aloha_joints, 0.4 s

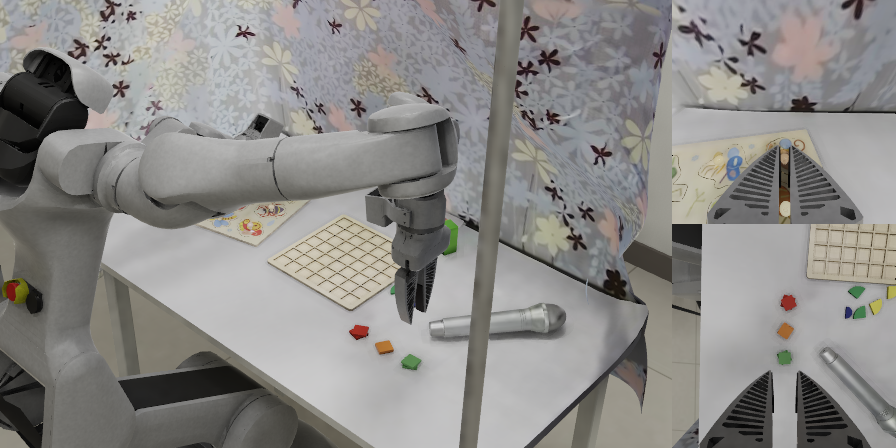R joints 69 -64 -152 -126 30 -41 57, 407 -297 122, 0 0 -100, 100 7 0, 31. L joints 63 9 2 -106 -16 57 11, 691 246 24, 82 1 -57, 2 -100 0, 11. Camera -683 -1147 1235, 60 57 -57, 69 -73 0
[1.106, 0.157, 0.041, -1.851, -0.287, 0.988, 0.186, 0.09, 1.196, -1.114, -2.648, -2.202, 0.525, -0.718, 0.992, 0.26]

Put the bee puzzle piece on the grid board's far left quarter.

[1.098, 0.150, 0.041, -1.966, -0.306, 1.110, 0.203, 0.00, 1.196, -1.114, -2.648, -2.202, 0.525, -0.718, 0.992, 0.26]
